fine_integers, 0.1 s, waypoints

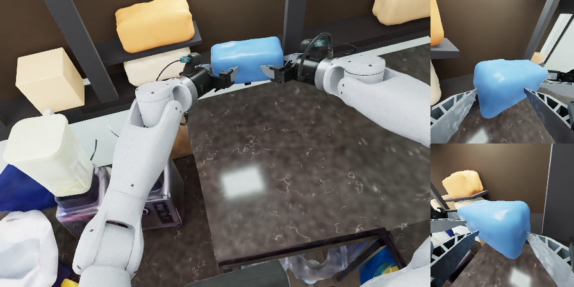R 635 -249 271, 81 49 -30, 44 -87 -23, 83. L 658 -115 270, 63 -71 -31, -67 -70 23, 83. Camera -14 3 876, 59 -6 -81, -23 -97 -10
63506,-24940,27131,-21978,-3311,-15003,8260,65784,-11493,26976,20466,-6283,13359,8260

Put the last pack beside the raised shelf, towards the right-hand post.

66283,-23814,27431,-21813,-3272,-15026,8205,67979,-12198,27558,20150,-6605,13257,8210
